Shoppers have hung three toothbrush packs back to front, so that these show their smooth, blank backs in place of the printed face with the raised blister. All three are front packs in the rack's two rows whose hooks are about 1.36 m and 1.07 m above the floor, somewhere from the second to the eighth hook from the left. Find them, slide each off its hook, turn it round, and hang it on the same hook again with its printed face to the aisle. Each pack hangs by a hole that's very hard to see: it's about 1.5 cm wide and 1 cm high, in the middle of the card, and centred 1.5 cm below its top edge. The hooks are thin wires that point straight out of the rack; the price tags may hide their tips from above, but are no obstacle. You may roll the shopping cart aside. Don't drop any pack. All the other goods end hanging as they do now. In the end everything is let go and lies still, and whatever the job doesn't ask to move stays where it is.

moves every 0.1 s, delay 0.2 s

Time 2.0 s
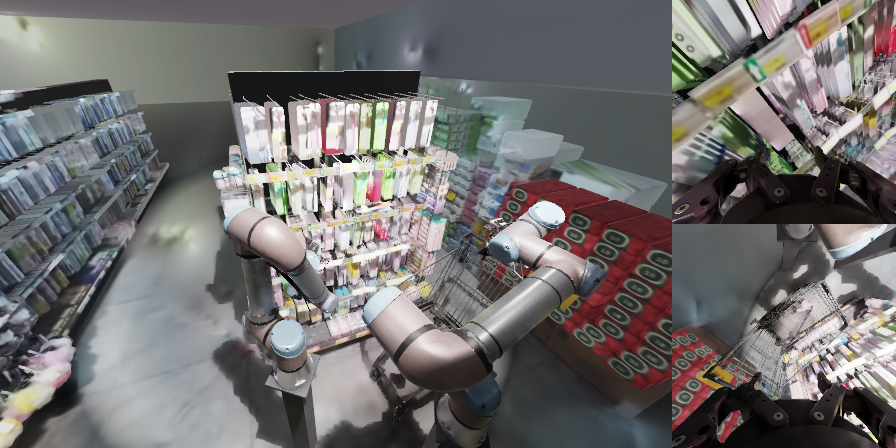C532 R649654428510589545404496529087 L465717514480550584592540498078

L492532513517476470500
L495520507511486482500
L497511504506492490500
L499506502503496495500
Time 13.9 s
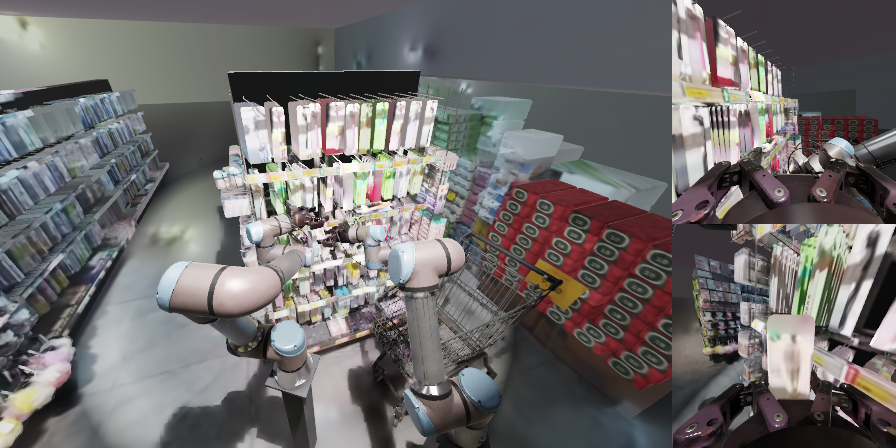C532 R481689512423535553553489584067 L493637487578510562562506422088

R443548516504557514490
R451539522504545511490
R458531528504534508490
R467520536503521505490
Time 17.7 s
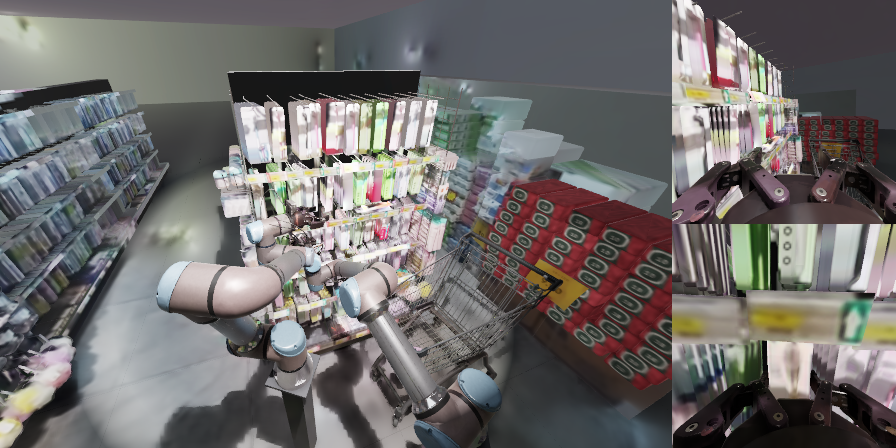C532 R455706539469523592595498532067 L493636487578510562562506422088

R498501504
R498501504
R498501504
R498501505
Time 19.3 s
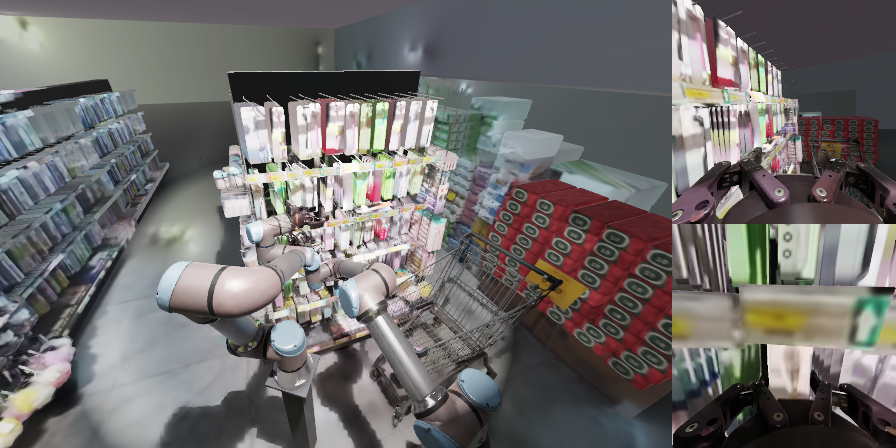C532 R454707542469523592595498532067 L493636487578510562562506422088

hold
R500501501
R499502502
R499502503500500500514
R498503504500500500509
R499502503500500500509
R499502503500500501509
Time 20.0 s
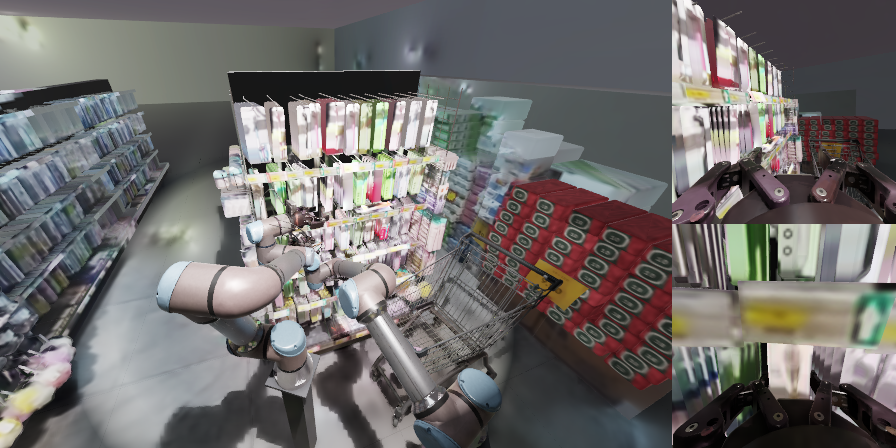C532 R454707542469523592595498532067 L493636487578510562562506422088

R501501497500500501509
R503501491
R510500472
R516499455
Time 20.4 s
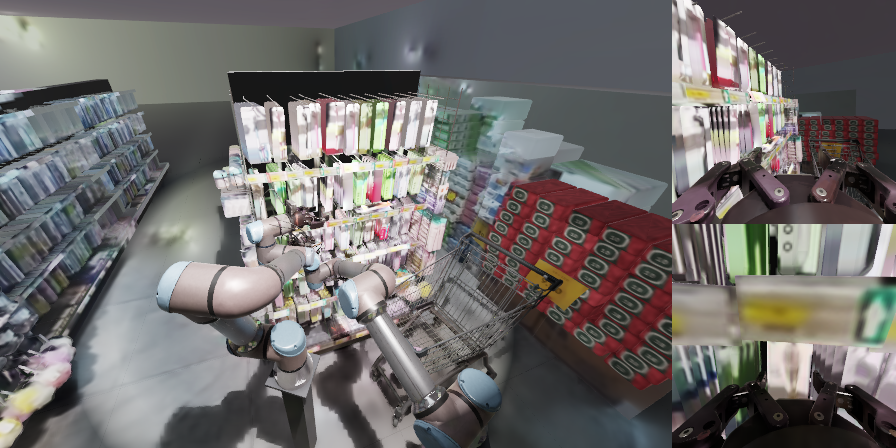C532 R454708542469523592595498532076 L493636487578510562562506422088

R522495440
R527494430
R539483441499500500500
R550473454
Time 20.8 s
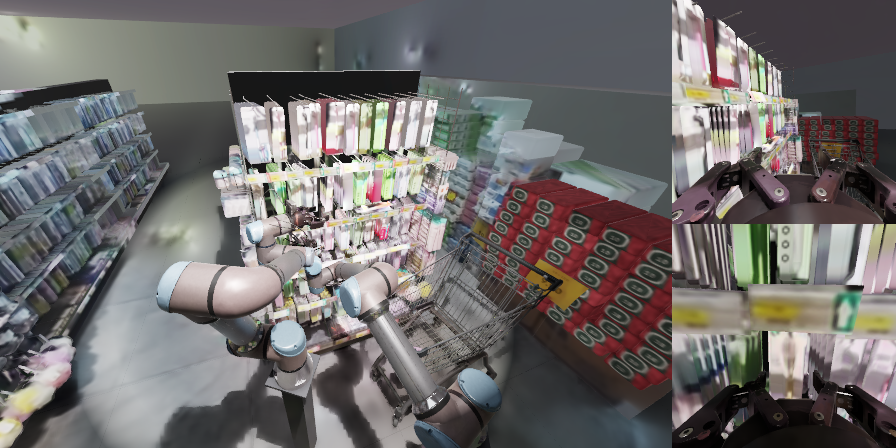C532 R458708532469523592595499532076 L493636487578510562562506422088

R563459476497500499500
R575449495496500499500
R582441507495500499500
R586438514495500499500
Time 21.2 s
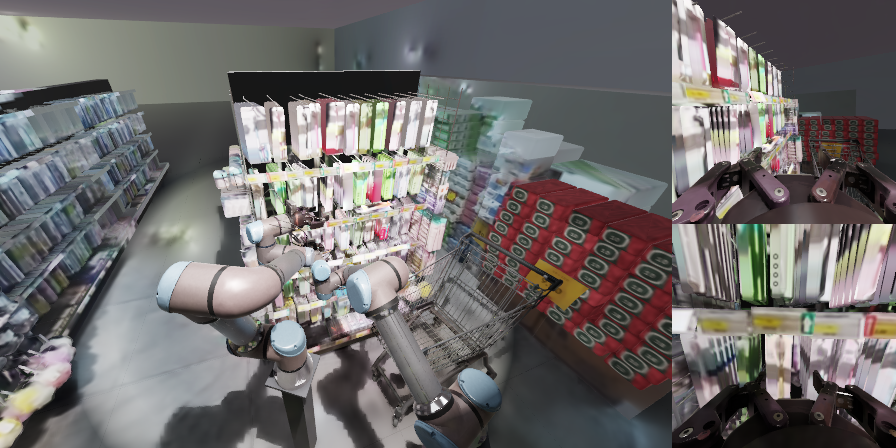C532 R470701522469525592595499532076 L493636487578510562562506422088

R588436518495500499500
R588435519495500499500
R589434520495500499500
R589434520495500499500
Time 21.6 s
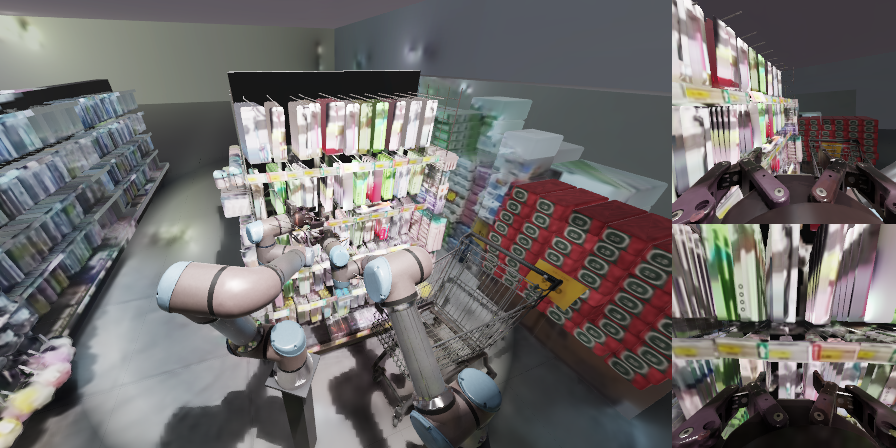C532 R490687526470529591595499532076 L493636487578510562562506422088

R587435520495500499500
R586436519495500499500
R573446516496500499500
R560455512497500499500
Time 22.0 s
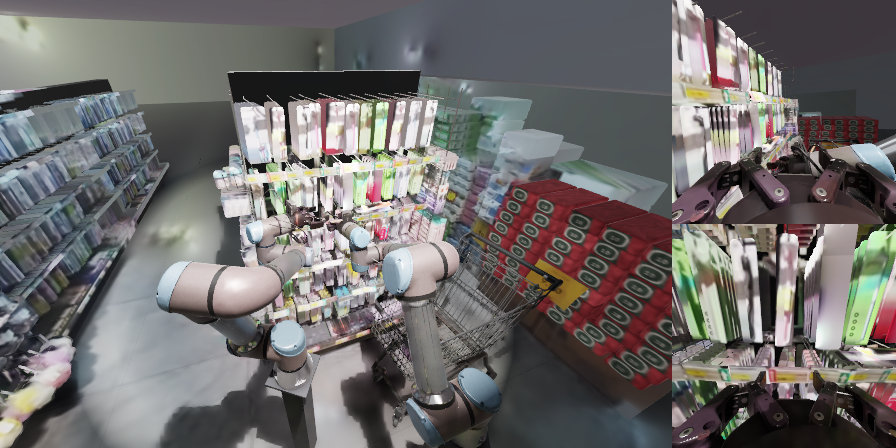C532 R511671532470533590595500532076 L493636487578510562562506422088

R540470507
R525481504
R513488502
R506492500
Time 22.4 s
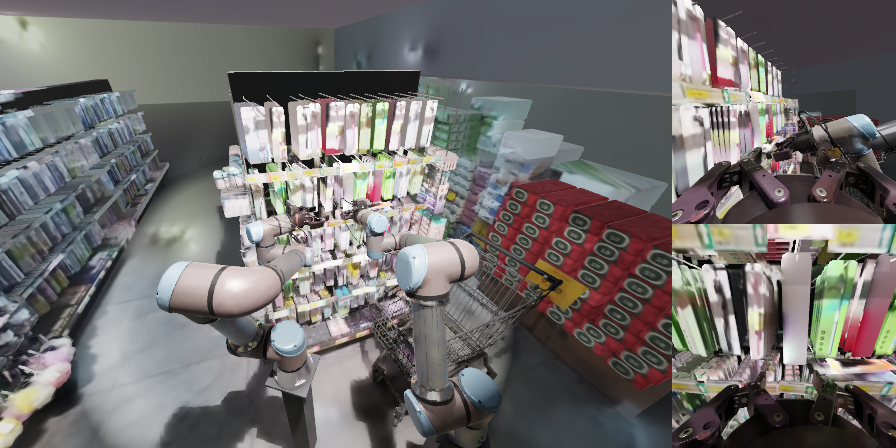C532 R525662534470536589595500532076 L493636487578510562562506422088

R503495500
R501496499
R501497499
R500498499
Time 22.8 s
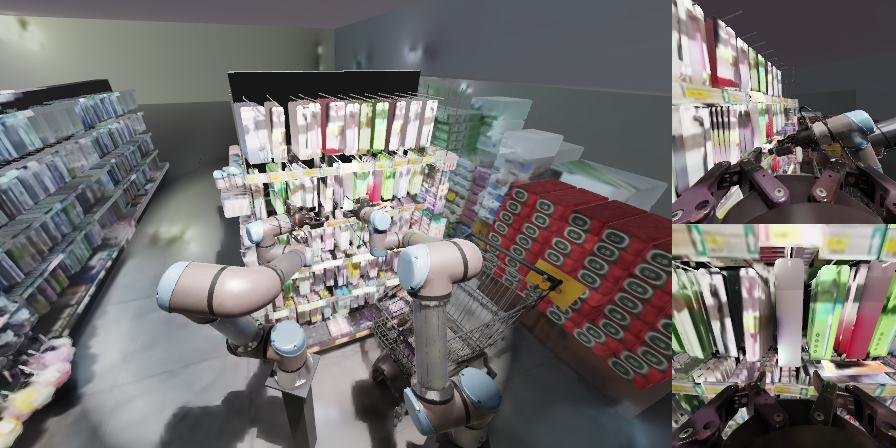C532 R526661535470536589595500532076 L493636487578510562562506422088

hold
hold
hold
hold
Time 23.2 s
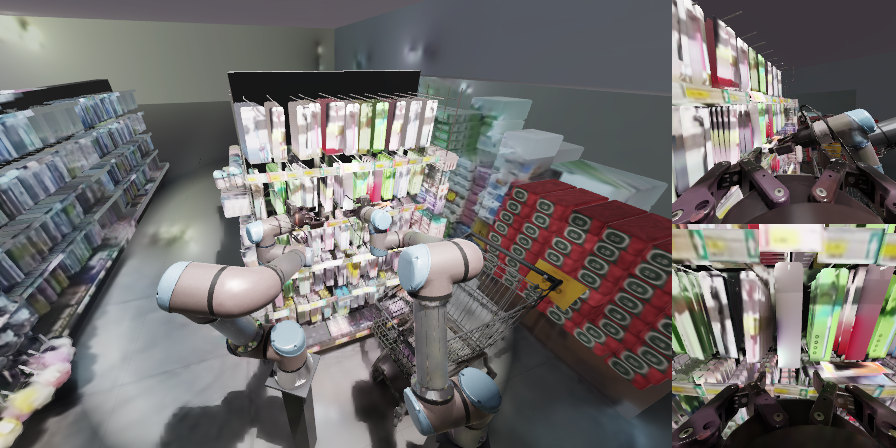C532 R527660534470535589595500532076 L493636487578510562562506422088

hold
R499498504500500500491
R498496507500500500491
R495486519502500501491
R492478530504500502490
R489478538504500502495
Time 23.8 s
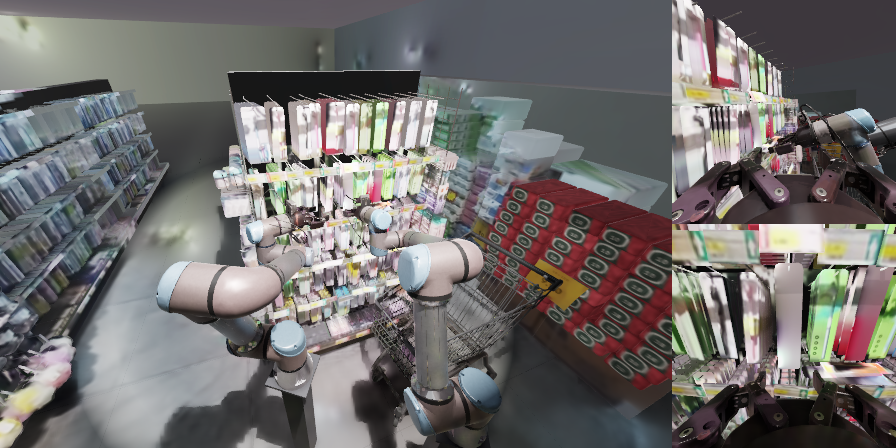C532 R526659535470535589595500532073 L493636487578510562562506422088

R487480542504500502500
R485486544
R484491544
R486496539
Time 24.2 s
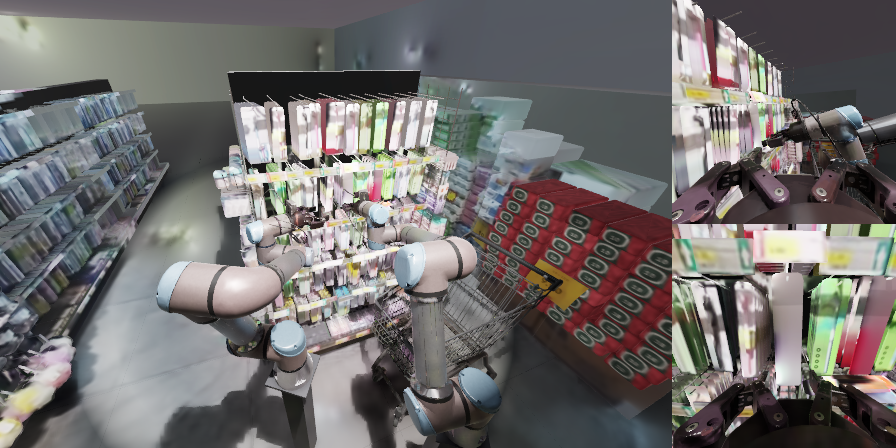C532 R524654543470532590595500532066 L493636487578510562562506422088

R488498533
R492500523
R494500514
R496501509500500500460
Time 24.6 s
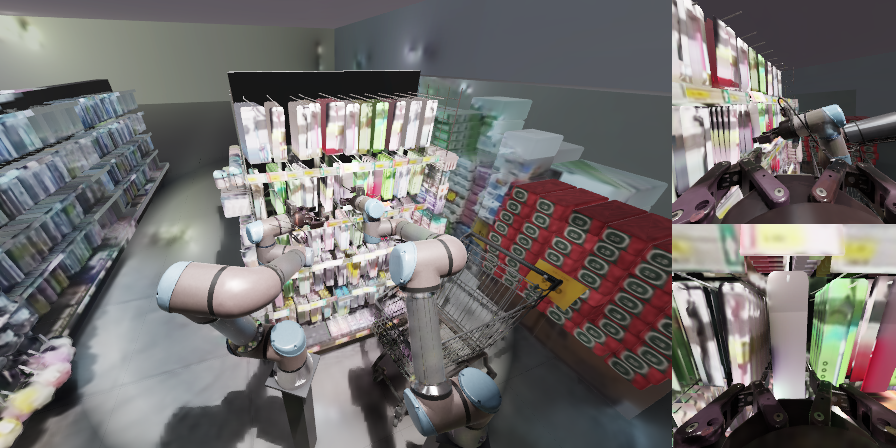C532 R521652553470531590595500532066 L493636487578510562562506422088

R497501505500500500460
R498501504500500500460
R499501502
R499501502500500500460
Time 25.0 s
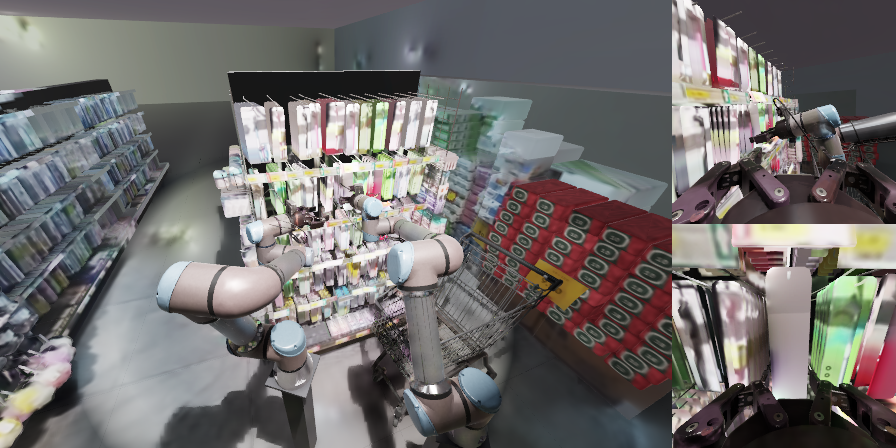C532 R520652555470531590595500532057 L493636487578510562562506422088

R499501501500500500460
R500501501500500500460
R500501500500500500460
hold
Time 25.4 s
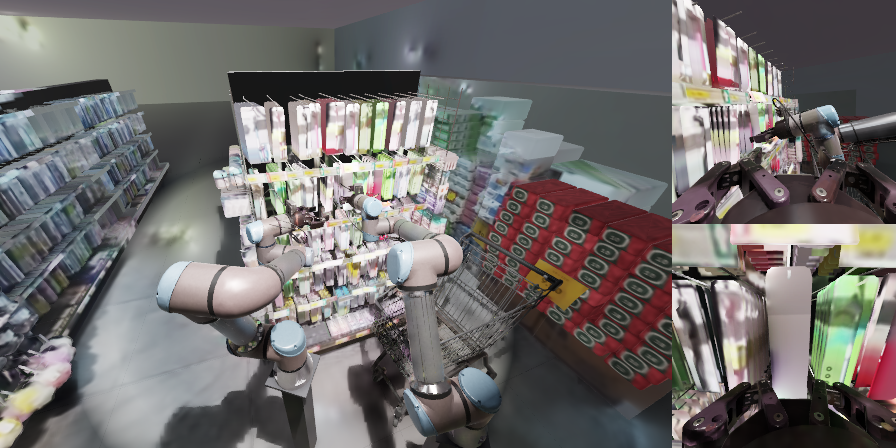C532 R520652555470531590595500532054 L493636487578510562562506422088

hold
R500497500
R500492500
R501492498
R501492495
R503493490
R505493485
R508496478
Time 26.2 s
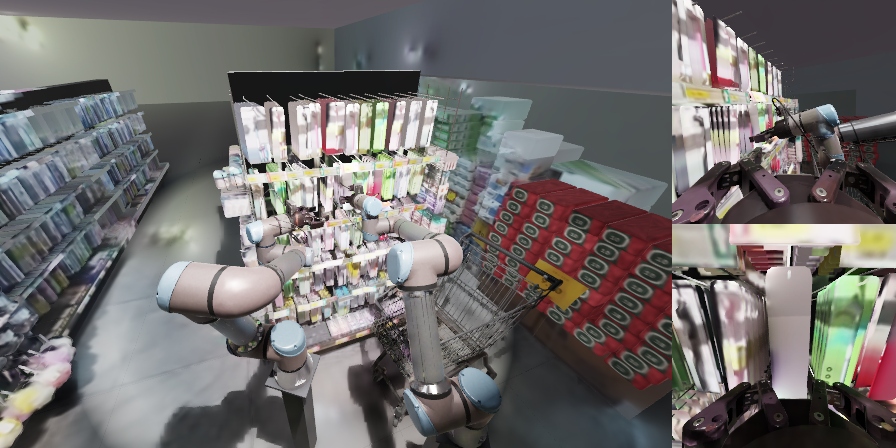C532 R520652555470531590595500532054 L493636487578510562562506422088

R510496471
R513497464500498500490
R515498459500495500490
R513500454499484499490
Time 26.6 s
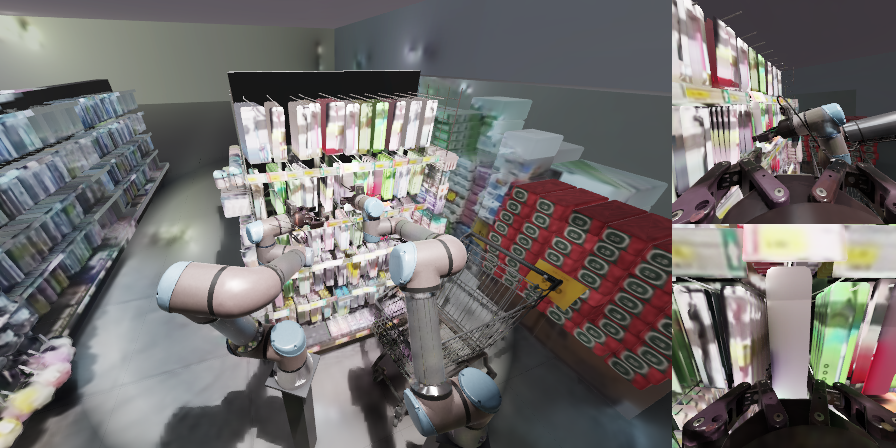C532 R522651550470531590595500532054 L493636487578510562562506422088

R511501451498473498490
R507503448497460497490
R505504446497451496490
R504504445497445496490
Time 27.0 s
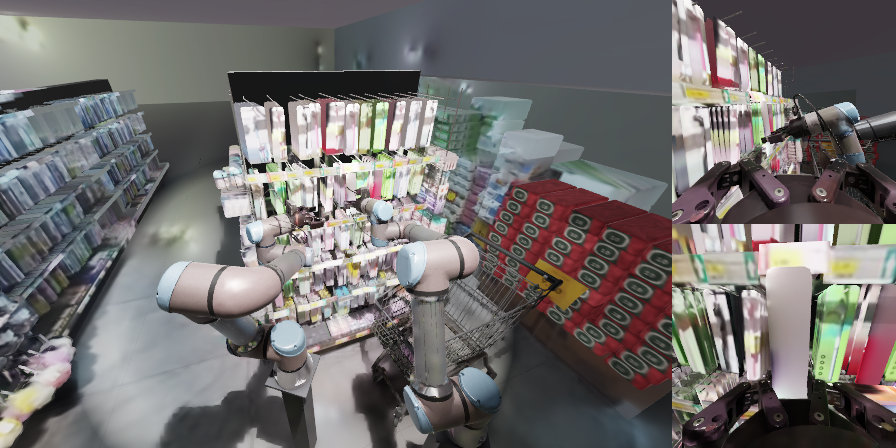C532 R524652539457533584589500546054 L493636487578510562562506422088

R504503444497442496490
R505502445498443497490
R506500447499445497490 L501500500
R506497454500451498490 L513503502500503499490
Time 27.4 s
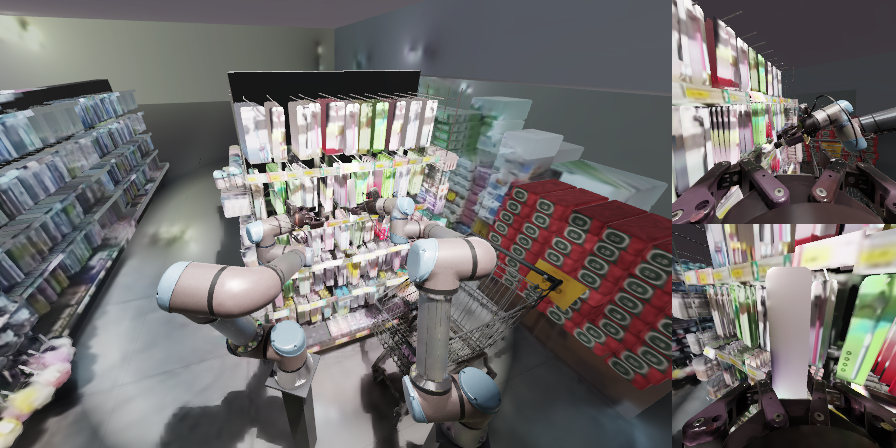C532 R524655526426540554559499581054 L493636487578510562562506422088

R505495464501462500490 L513503502500503499490
R504495467501465500490 L525506505501506498490
R503495473501473500490 L521505504501505499490
R503496473501472499490 L539510508502509497495
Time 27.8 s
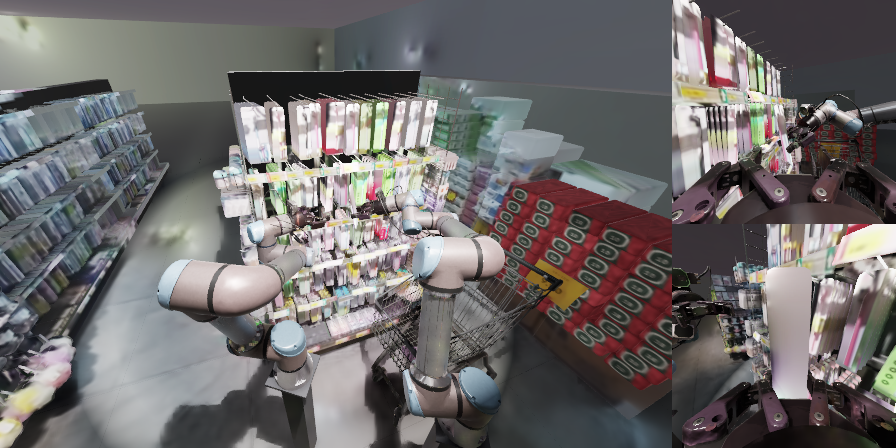C532 R525656517412542523525499597054 L495637488579509561560505420083

R503498478500477499490 L533508507502508498500
R504500473500472499490 L549513510503511496500
R504501467501465498490 L551513510503512496500
R505503461501458497490 L554514510503512496500
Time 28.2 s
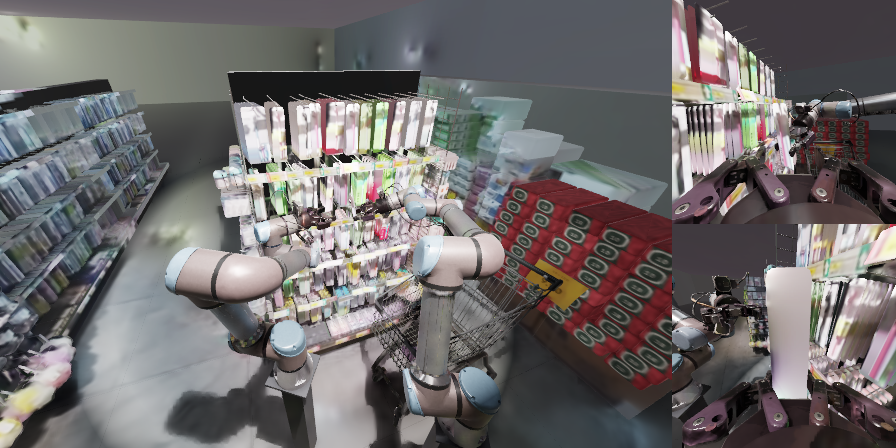C532 R525656511410543504503498600054 L503639489583507555555505417078

R505502460502458497490 L542511507502510497500
R504502459502459498490 L529508505501507498500
R503500467501468499490 L517504503500504499500
R502499476501478500490 L509502501
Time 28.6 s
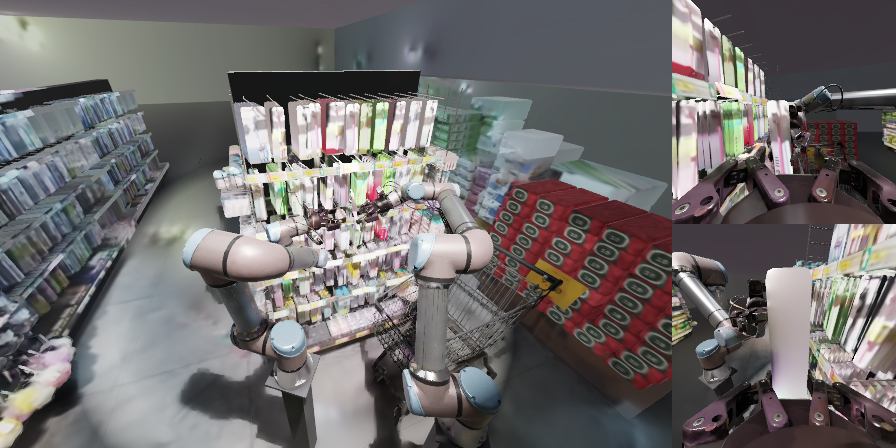C532 R526657504414546477473498596054 L515642491588503548548506412078

R502499486500487500490 L505501501
R501499492500494500490 L503500500
R501499496500497500490
R500499498
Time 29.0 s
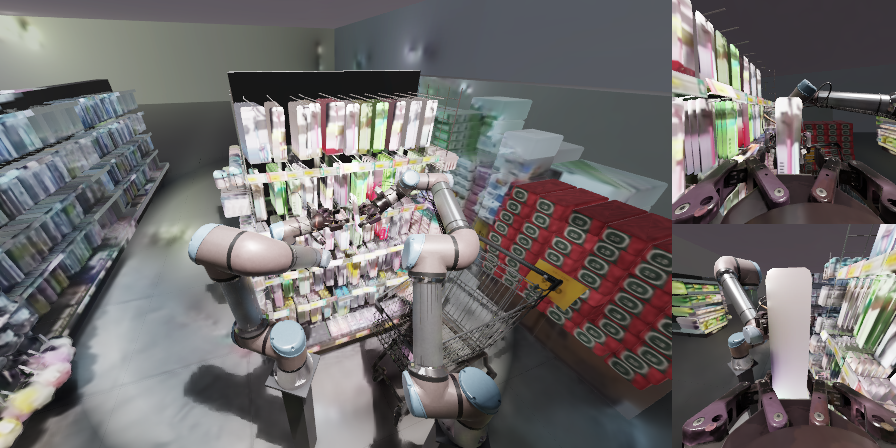C532 R527657498420546462456498590054 L517643492589503546546505411078

hold
hold
hold
hold
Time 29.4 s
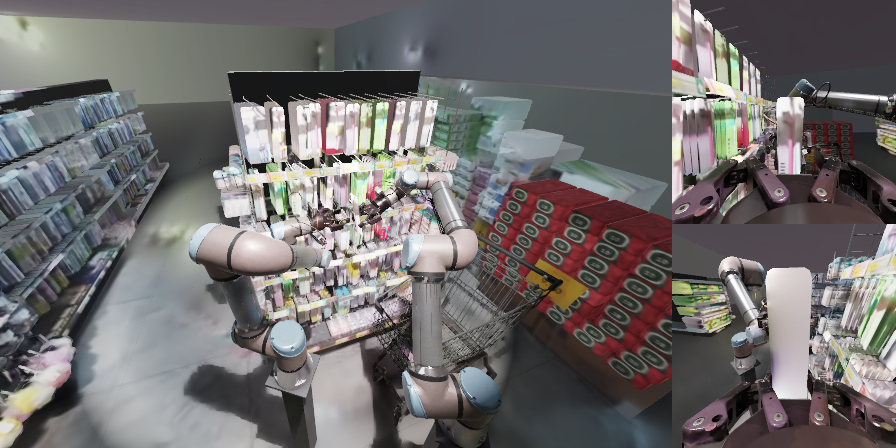C532 R527657498420546461455498589054 L517643492589503546546505411078

hold
L501500500
L502501501500500499500
L508502503500500498500
L513503504499501497500
L521503509499501497500
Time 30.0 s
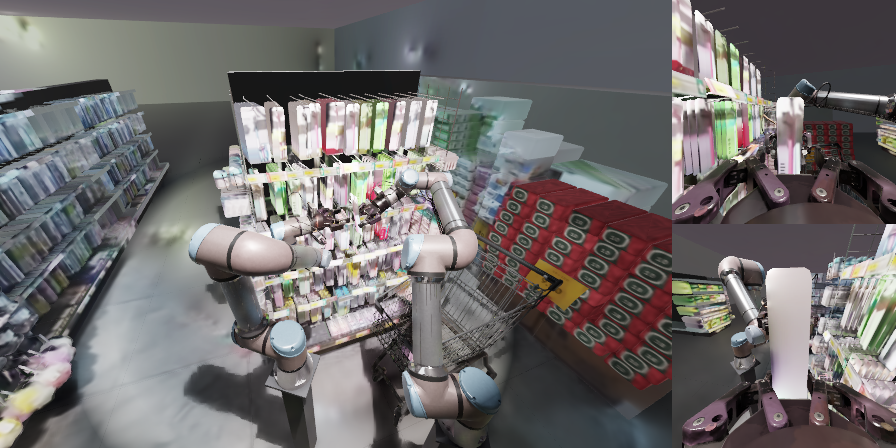C532 R527657498420546461455498589054 L518643492589503546546505411078

L528502512499501497500
L533502516
L536501518
L531501515
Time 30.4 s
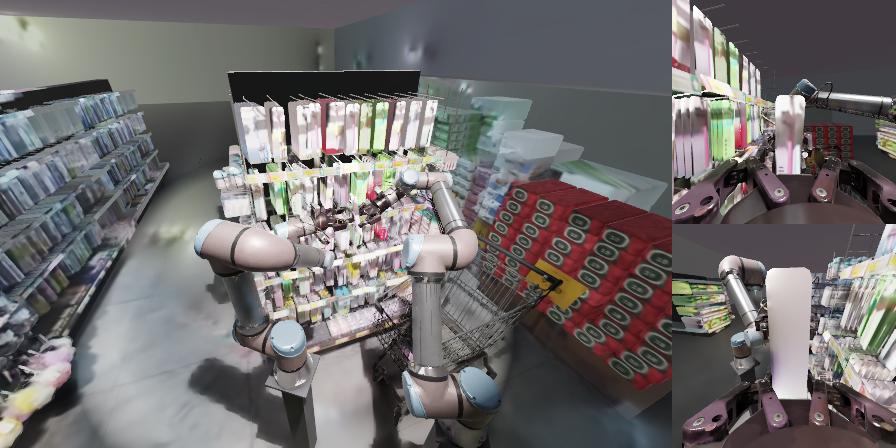C532 R527657498420546461455498589054 L522643493589501546546504411078

L524501512
L516501508
L509501505
L506501503500500500460
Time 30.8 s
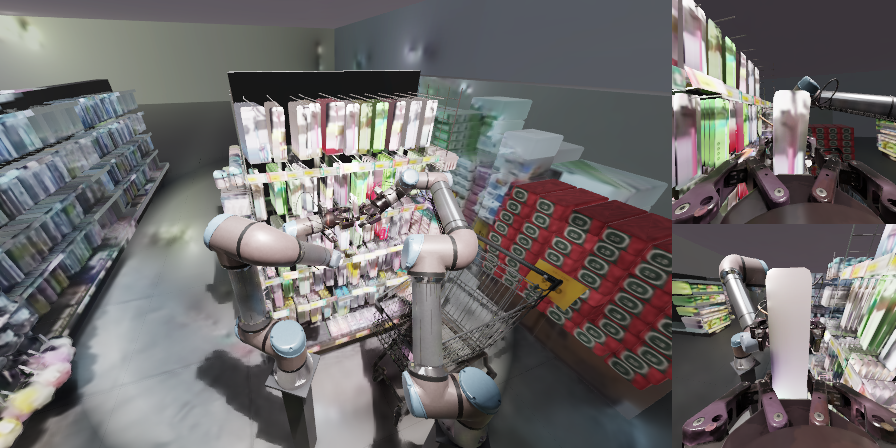C532 R527657498420546461455498589054 L529643497589500546545503411078

L504500502500500500460
L503500501500500500460
L502500501
L501501500500500500460
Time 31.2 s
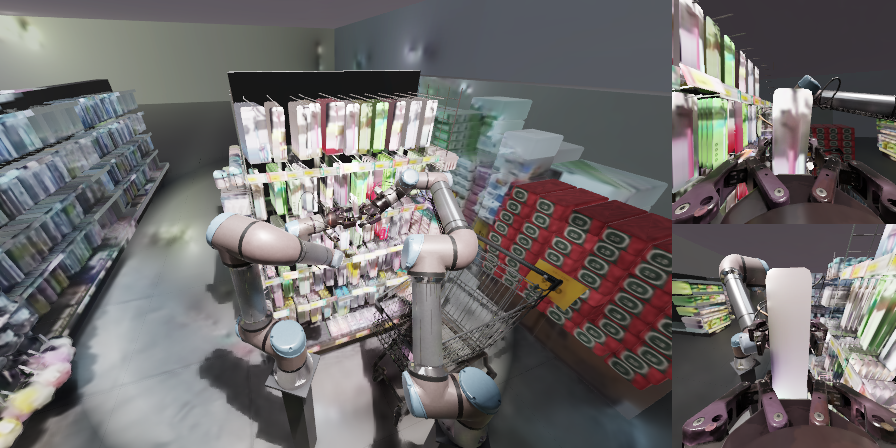C532 R527657498420546461455498589054 L531643498589500546546503411069

L501501500500500500460
L501501500500500500460
R500500501500500500525 L501501500500500500460
R501499501500500500525
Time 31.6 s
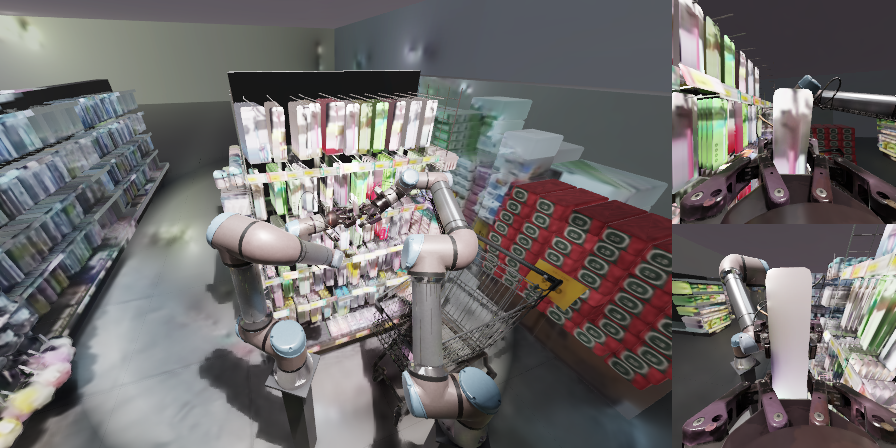C532 R527657498420546461455497589054 L531643498589500546546503411054

R501499501500500500525
R500500501500500500525
R502499501500500500525
R503499502500500500509
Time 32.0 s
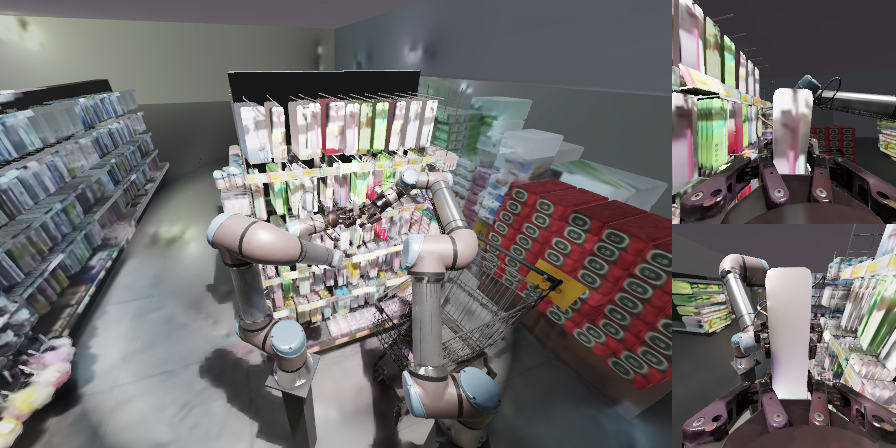C532 R527657498420546461455497589070 L531643498589500546546503411054

R511495505
R518491509
R529489512500501501500 L499500505499495501490
R539489514500503501500 L498499510498491501490
